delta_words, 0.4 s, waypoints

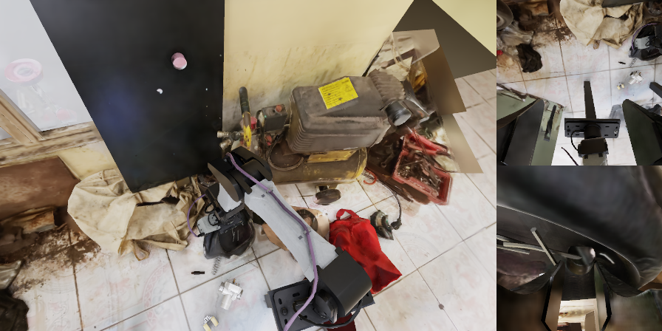R 87 978 295, 4 99 10, -48 -7 87, 33. L -332 245 145, -13 88 45, 96 0 29, 87. Camera 1014, 13 87 47, 99 -14 0

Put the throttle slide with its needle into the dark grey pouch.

R left 10 up 60 away 10 tipaway 5 cw 5 tipleft 4 close 1 L right 0
